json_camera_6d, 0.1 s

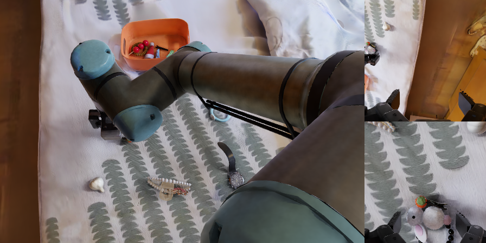R -157 22 784, 0 43 90, -100 6 -3, 82. L -384 59 336, -20 -3 98, -92 34 -18, 88. Camera 760, 0 -42 -91
{"right": {"position": [-0.157, 0.022, 0.784], "rotation": [0.072, 0.901, -0.427, -0.997, 0.064, -0.033], "gripper": 0.082}, "left": {"position": [-0.384, 0.059, 0.336], "rotation": [0.326, 0.941, 0.091, -0.925, 0.337, -0.176], "gripper": 0.088}}

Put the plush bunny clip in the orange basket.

{"right": {"position": [-0.157, 0.024, 0.788], "rotation": [0.073, 0.900, -0.430, -0.997, 0.065, -0.033], "gripper": 0.082}, "left": {"position": [-0.384, 0.059, 0.336], "rotation": [0.326, 0.941, 0.091, -0.925, 0.337, -0.176], "gripper": 0.088}}
